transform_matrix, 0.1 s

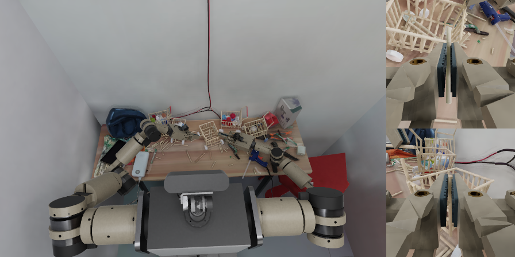R 504 -157 134, 52 82 -24, 85 -52 7, 4. L 489 -19 150, 13 -75 -65, -86 -42 31, 4. Camera -147 7 1267, 52 -1 -85, -4 -100 -2
right matrix: 0.069 0.850 0.523 0.504 0.243 -0.523 0.817 -0.157 0.968 0.070 -0.242 0.134; gripper: 0.004
left matrix: 0.501 -0.855 0.134 0.489 -0.512 -0.417 -0.751 -0.019 0.698 0.308 -0.646 0.150; gripper: 0.004

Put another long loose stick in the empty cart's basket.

right matrix: 0.070 0.850 0.522 0.504 0.242 -0.522 0.817 -0.157 0.968 0.070 -0.242 0.134; gripper: 0.002
left matrix: 0.552 -0.820 0.151 0.495 -0.477 -0.459 -0.749 -0.028 0.684 0.342 -0.645 0.154; gripper: 0.000
